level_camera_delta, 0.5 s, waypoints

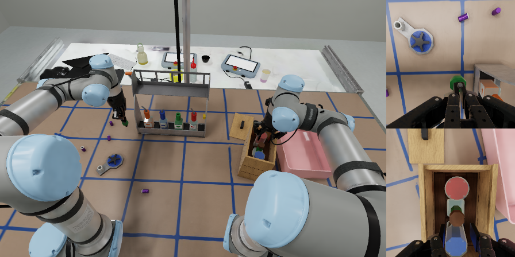R 327 737 537, -2 100 0, 96 2 -29, 42. L -321 733 645, 0 100 0, 5 0 100, 7. Camera 949, 1 78 63, 100 -1 0

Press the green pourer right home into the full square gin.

R500500500500500500499 L677460564500500500494
